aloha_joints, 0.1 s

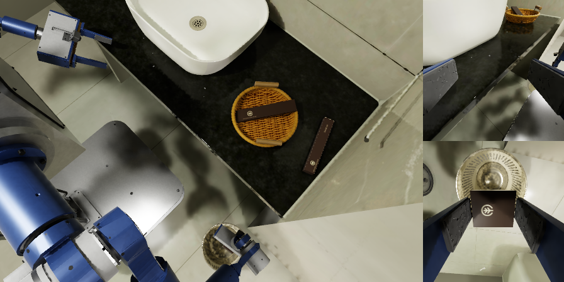R joints -107 47 80 -72 45 59 -15, 239 -543 -316, -9 -2 -100, 16 -99 1, 51. L joints -50 -52 134 -146 19 29 -15, 362 173 82, 61 -68 -42, -74 -67 0, 86. Torso joints 489. Base. Camera 217 -458 820, 23 23 -95, 71 -71 0
[-0.873, -0.900, 2.338, -2.551, 0.337, 0.501, -0.260, 1.00, -1.871, 0.822, 1.405, -1.265, 0.789, 1.021, -0.256, 0.60, 0.489, 0.000, 0.000, 0.000]

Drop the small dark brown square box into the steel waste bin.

[-0.873, -0.900, 2.338, -2.551, 0.337, 0.501, -0.260, 1.00, -1.872, 0.822, 1.405, -1.263, 0.790, 1.021, -0.256, 0.97, 0.489, 0.000, 0.000, 0.000]
